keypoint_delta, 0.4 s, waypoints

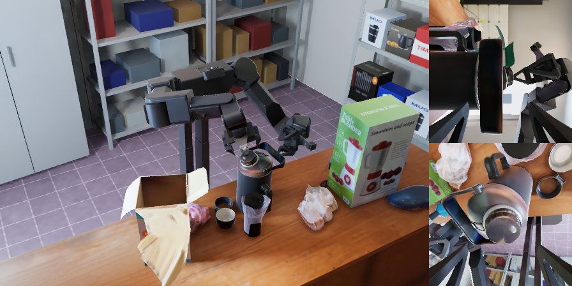R 111 930 1324, 28 93 25, -94 32 -10, 83. L 254 998 1432, -65 0 -76, 1 -100 0, 70. Base. Camera 1235, 0 56 83, 100 0 0

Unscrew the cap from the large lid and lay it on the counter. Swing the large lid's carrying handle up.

R506534506505498499496501498 L488508481498496500499505500 B500500500
